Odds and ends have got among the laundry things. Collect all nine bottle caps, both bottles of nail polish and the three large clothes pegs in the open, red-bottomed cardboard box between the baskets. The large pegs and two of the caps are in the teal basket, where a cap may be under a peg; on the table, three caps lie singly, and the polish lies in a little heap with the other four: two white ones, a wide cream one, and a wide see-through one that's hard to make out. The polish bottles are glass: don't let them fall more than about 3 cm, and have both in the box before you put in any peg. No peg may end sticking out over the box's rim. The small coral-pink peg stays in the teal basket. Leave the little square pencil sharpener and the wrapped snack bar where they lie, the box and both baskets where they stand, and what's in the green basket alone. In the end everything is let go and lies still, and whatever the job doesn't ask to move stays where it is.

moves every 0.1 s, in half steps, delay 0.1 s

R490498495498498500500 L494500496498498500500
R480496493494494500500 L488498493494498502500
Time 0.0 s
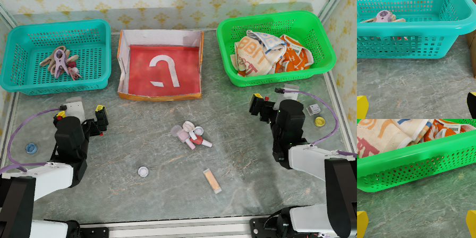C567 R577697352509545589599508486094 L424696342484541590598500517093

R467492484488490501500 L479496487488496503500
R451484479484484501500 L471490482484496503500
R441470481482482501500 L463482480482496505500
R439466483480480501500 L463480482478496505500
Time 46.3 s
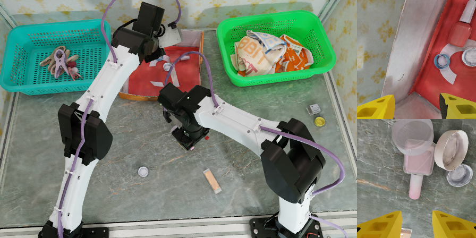C567 R510702317501600499574500567029 L478679396506576565538559428042

L403424471497464476500
L409438473497464476507
L415442473497464474507
L433442474499472478500
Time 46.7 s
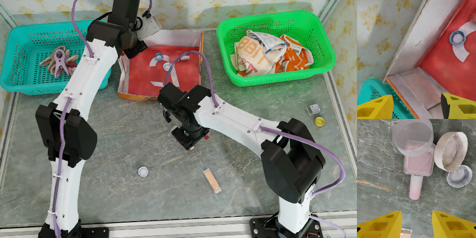C567 R510702317501600499574500567029 L463675394502578563557551436046

L425438474501468476500
L411436475501464474500
L427436476503470480500
L421438480503466478506
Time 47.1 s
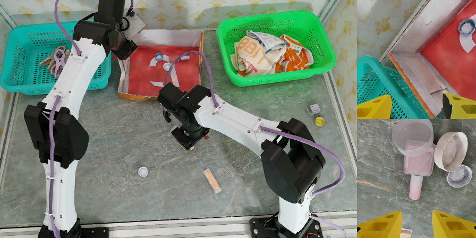C567 R510702317501600499574500567029 L453676393500580560572542444048

L417444475501464476506
L433448474501470480500
L425448474501468480500
L415448473503462478500
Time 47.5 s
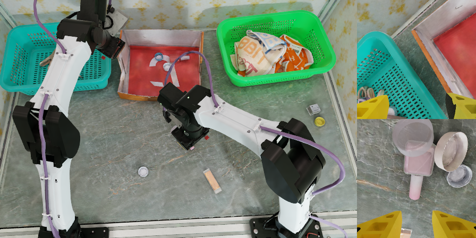C567 R510702317501600499574500568029 L443676393498581558583534456053

L433448472503470482500
L423448474503466480500
L419448478505464478500
L435448476505470482500
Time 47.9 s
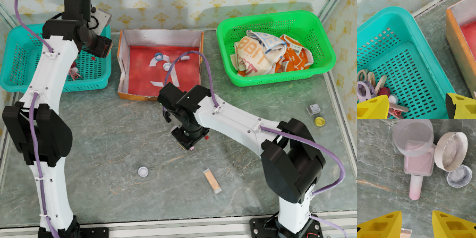C567 R510702317501600499574500568029 L432677392495583556592525470053

L423454476505468482500
L419456476505464480500
L433456476505470482500
L423456478507466482500
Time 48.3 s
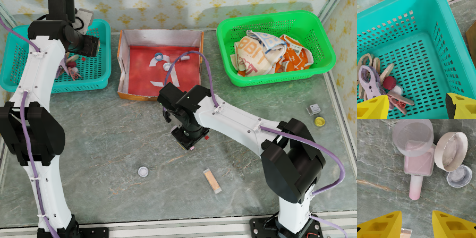C567 R510702317501600499574500568029 L421679391494584554597517485053

L419462480507464482500
L429464480505470484500
L423466482507468484500
L425472484507470484500
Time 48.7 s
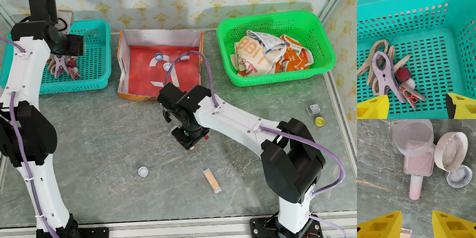C567 R510702317501600499574500568029 L410680390491585553600509502053

L429478486507470486500
L443480489505476490500
L458492492502482492500
L470500496502488494500
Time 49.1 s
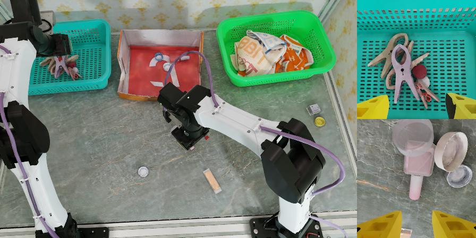C567 R510702317501600499574500568029 L400680389489585552599503516053

L474506497500490496500
L474512499500492496500
L474512499498492498500
L474510499500494498500
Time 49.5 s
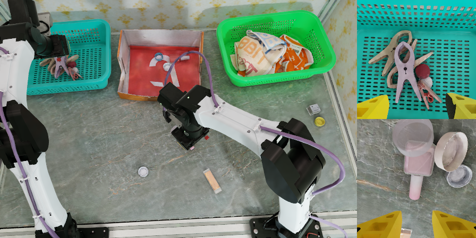C567 R510702317501600499574500568029 L399682388489585551598501519053

L476506499500494498500
L476500501502494498500
L476498501502494498500
L478496501
